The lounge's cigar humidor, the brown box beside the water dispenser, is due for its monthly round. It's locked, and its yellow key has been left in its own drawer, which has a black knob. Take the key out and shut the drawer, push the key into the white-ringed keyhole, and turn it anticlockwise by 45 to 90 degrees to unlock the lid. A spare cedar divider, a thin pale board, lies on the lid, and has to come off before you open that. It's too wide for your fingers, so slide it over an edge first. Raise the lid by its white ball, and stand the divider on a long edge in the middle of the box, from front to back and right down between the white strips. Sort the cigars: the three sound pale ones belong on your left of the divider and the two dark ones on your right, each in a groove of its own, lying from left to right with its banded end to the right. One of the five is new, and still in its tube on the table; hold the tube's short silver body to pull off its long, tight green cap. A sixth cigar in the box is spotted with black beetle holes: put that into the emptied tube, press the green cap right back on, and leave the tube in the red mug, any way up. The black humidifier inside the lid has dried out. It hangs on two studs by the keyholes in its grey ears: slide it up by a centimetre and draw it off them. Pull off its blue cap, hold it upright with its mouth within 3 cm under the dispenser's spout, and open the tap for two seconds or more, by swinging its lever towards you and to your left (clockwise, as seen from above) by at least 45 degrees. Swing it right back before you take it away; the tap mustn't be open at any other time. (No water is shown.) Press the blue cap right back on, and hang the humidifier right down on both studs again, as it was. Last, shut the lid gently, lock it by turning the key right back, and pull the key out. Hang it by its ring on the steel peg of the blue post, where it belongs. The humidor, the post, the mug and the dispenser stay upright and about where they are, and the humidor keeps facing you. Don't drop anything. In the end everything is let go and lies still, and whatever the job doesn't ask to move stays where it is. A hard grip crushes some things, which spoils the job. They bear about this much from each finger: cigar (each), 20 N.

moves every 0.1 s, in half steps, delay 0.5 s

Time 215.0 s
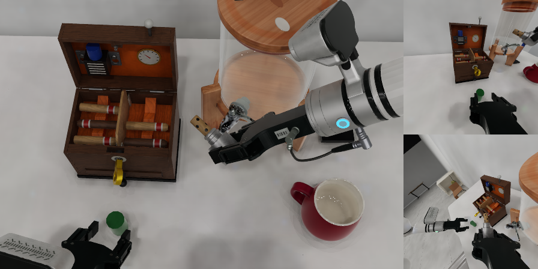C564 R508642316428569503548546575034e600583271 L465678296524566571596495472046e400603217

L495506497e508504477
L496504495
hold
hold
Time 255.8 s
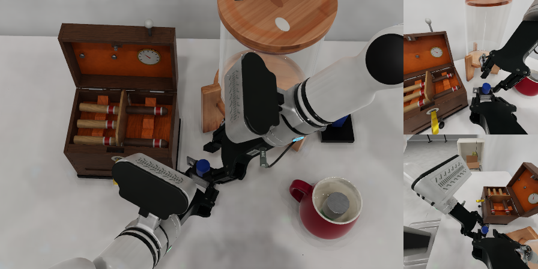C564 R502666319446584501503500600040e582592277 L501675318536566566588500452036e423615241

R501500502500500500488
R501500502500500500488
R499490502
R499482502
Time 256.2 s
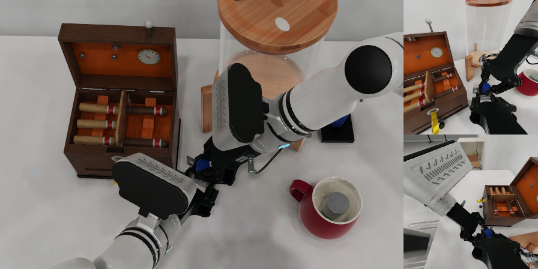C564 R500667319446584501502501600020e579594277 L501675318536566566588501452036e423615241

R501474502
R499470502
R514496483501504502490
R530526460500508500490
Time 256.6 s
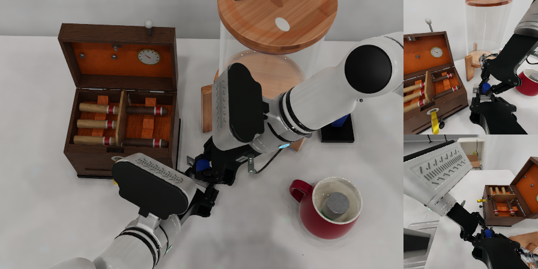C564 R500667319446584500502501600020e579593278 L501675318536566566588501452036e423615241

R532532466
R532538468499504498490 L499496504
R540554459499506496490 L500492506
R554570443496508493490 L502492506
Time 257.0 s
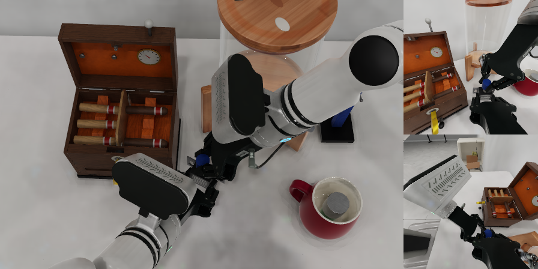C564 R501663317445584503505500600020e582593276 L501676318536566566588500452036e423615241

R541552455496506493490 L506492505
R539558441492502494490 L507488509
R534558436493502496490 L510486507
R528544459498508499490 L493516491
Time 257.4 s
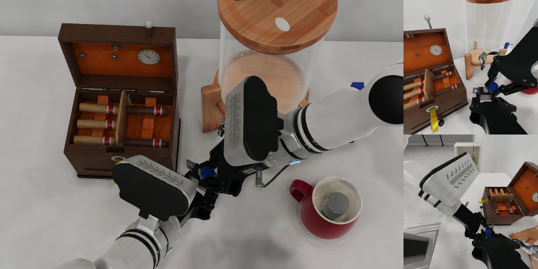C564 R504668313444582506509498600020e588597270 L500677317535567566588501453036e423615242

R520534467498506501490 L491514492
R512522478 L494508495
R510518483498502501490 L497504497
R508516483500504500490
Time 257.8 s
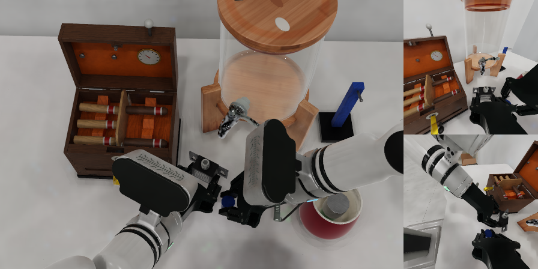C564 R512678305447584508513499599020e593602261 L502674319537564567587500451036e423615242

R511518480e502514472
R508514483
R507512488
R505510488498502501490
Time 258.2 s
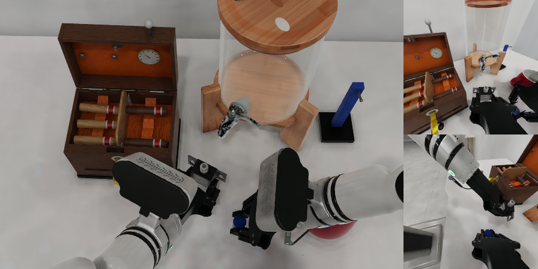C564 R515683300447584509517500599020e596605254 L501675318536566566588500452036e423615242

R505512488
R506512486
R505510488500502500490
R502506493
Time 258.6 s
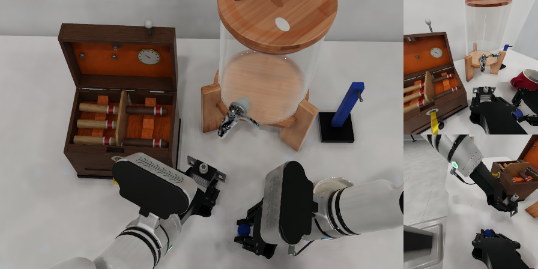C564 R517686298447585510518500598020e596606251 L501675318536566566588500452036e423615242

R499502496
hold
hold
hold
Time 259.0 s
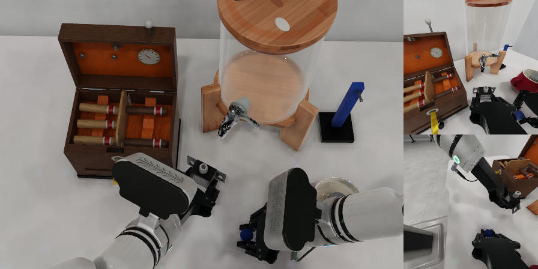C564 R518688296448585510519500598020e597607249 L501675318536566566588500452036e423615242

hold
R498510499 L514512519500494500490
R498520501 L526524538500488500490
R500520500 L536516546501490498490
R500514500 L540506545501494496490
R500506500501500502514 L532502545
R499502498499500502514 L531498541e523482552
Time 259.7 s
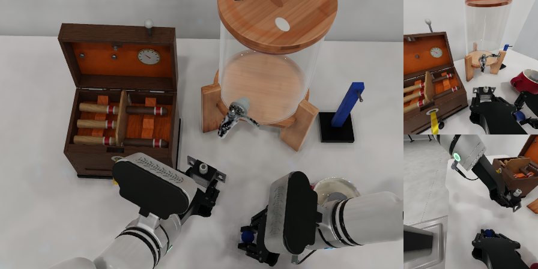C564 R518689296448585511519500598020e596608248 L501678320533567567589501455036e427616243

R500502500498500501512 L519496524e509484539
L510492512
hold
hold
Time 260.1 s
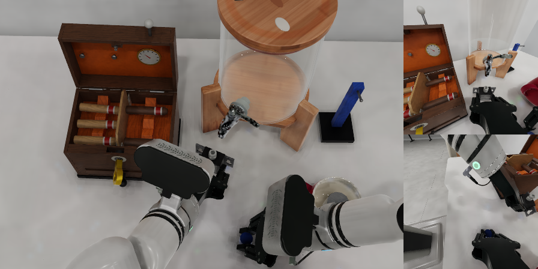C564 R518691296447584510519500598026e596608248 L507680329531566568591499460036e434617247

hold
hold
R512482497
R522466496
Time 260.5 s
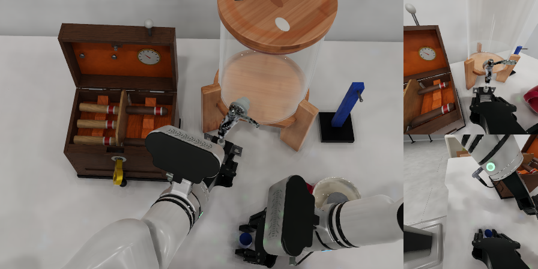C564 R518692296447584510519500598033e596608248 L509680331531566568591500459036e436615251

R529450513499508504482
R529444527498514509482 Le493488521
R526444532499514511488 Le493486525
R521446536499516513500
R517446543498520515500
R514446550499522517500
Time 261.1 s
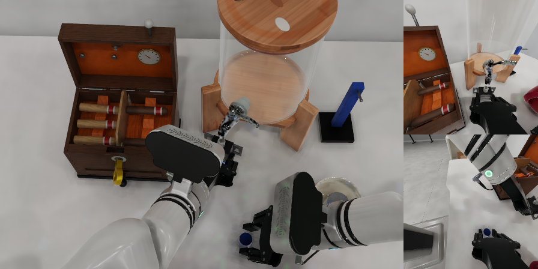C564 R521684298445583511522501598023e600605247 L509680331531566568591499459036e436615252

R516448549499522517500 Le494486523
R516448549497522518500 Le495484524
R516446549497522518500
R510446549499520513500
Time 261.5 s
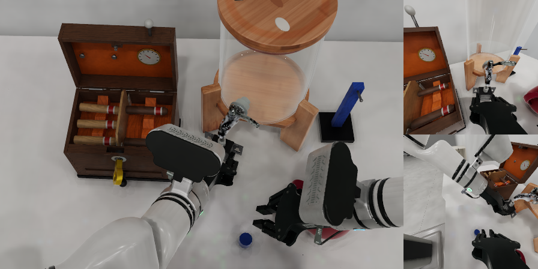C564 R524672306439577518533505594016e603603246 L509680331531566569591500459036e435613255

R503450547500518506500
R500454544501516504500
R500462537503512503500e496500507 Le498484521
R502480520502506501500e496504501 Le496484524
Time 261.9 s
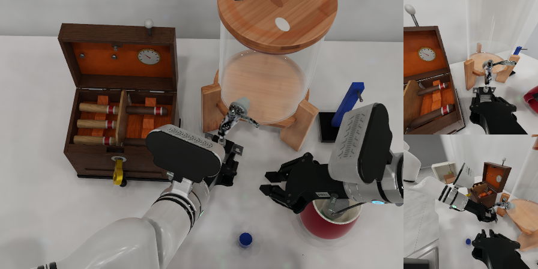C564 R526663315433570525545511589016e605601246 L509680331531566569591500459036e435612256

R495486512501506498500
R491484513501506496500
R490482517503504495500
R496486514503504495500
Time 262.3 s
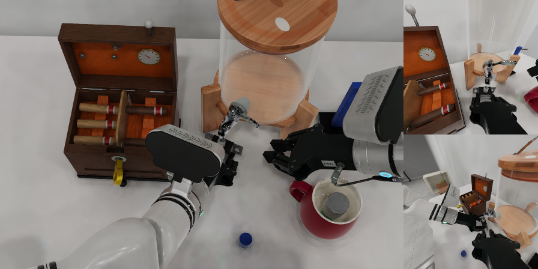C564 R527654323434567533555513583016e606600247 L509680331531566568591499459036e435612257

R495488512 Le499486517
R495490510501502498500 Le499486519
R497490511501504496500
R496490509
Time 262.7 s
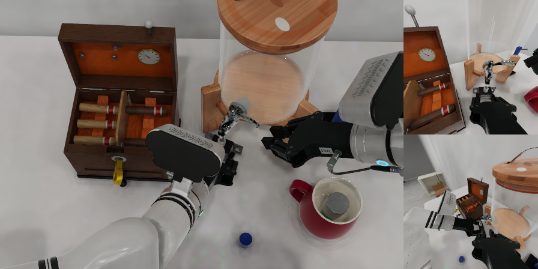C564 R525651326436568536558512580016e605599249 L509680331531566569591500459036e434610259

R498492507501502498500
hold
hold
hold
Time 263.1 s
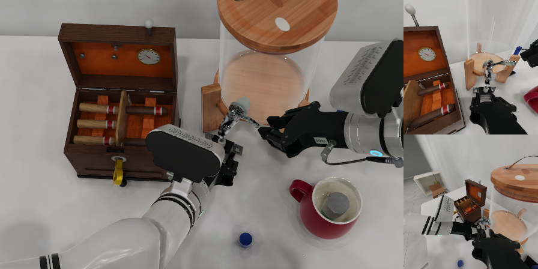C564 R524648328439569538561511579016e605599251 L509680331531566569591500459036e434609261

hold
hold
R488514510
R474528520
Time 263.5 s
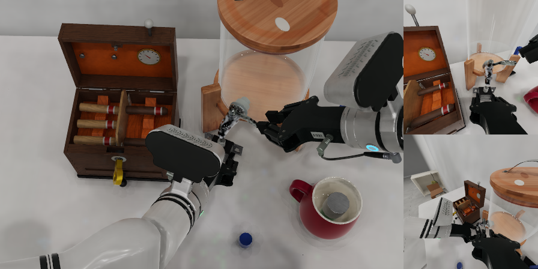C564 R524647329439569539562510578016e604598253 L509680331531566569591500459036e434609261

R468530520
R471526515
R479516506495506504500
R482506497488514508500
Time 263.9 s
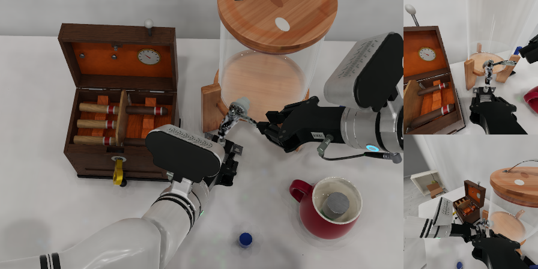C564 R524648330440570539562510578016e603599253 L509680331531566569591500459036e434608261

R483500492484520511500
R483500490481522514500
R485502490479524514500
R485500492479524514500
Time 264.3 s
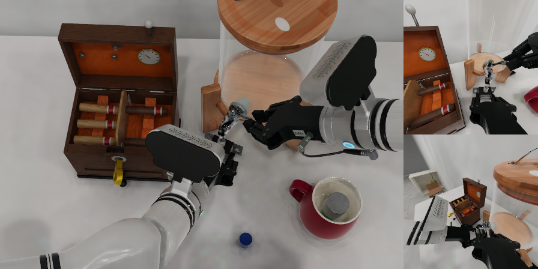C564 R519654332440570539565513575016e599601255 L509680331531566569591500459036e434608261

R483500492479524514500
R484500494479524514500
R484500496479524514500
R484500496479524514500
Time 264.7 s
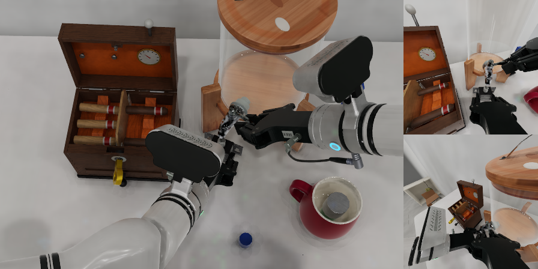C564 R516654331440570539574529560016e597604255 L509680331531566569591500459036e434608261

R485500498479524514500
R485498498479524514500
R487498499479524514500
R485498500479524514500
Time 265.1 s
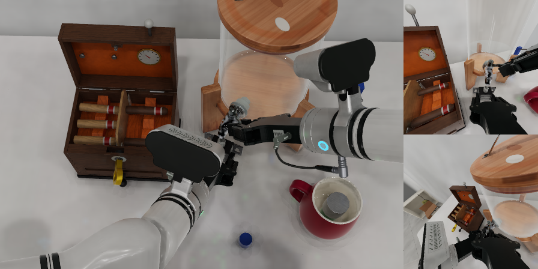C564 R513654330440570539579544543016e594606254 L509680331531566569591500459036e434608261

R486498502479524514500
R486498502479524514500
R488498503481522514500
R488498503484518511500
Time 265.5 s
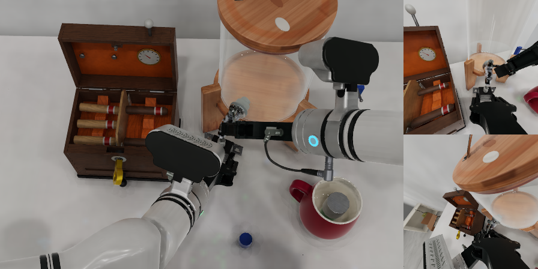C564 R511654330440570539580557520016e590609254 L509680331531566569591500459036e434608261

R492498502491510507500
R496498499
hold
hold
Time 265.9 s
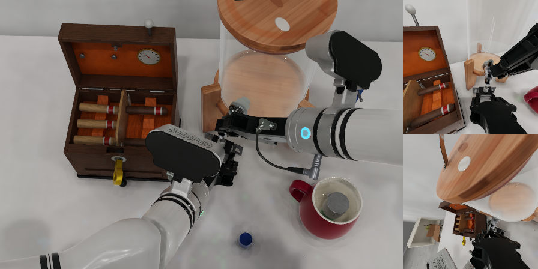C564 R509654330440570539575566497016e587610254 L509680331531566569591500459036e434608261

hold
hold
hold
hold
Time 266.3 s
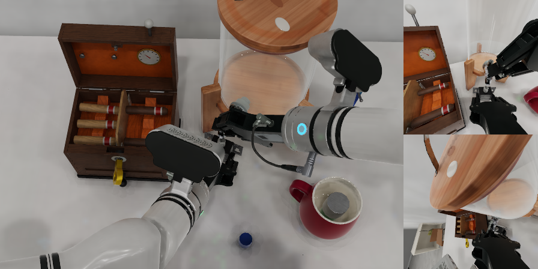C564 R508654330440570539573568491016e586611254 L509680331531566569591500459036e434608261

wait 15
R502500499509490493500
R506500498516482489500
R510500499521476486500
R515500500523474485500
R515500502523474485500
R518500503523474485500
R518502503525474485500
R518502505525476485500
R519500507523476485500
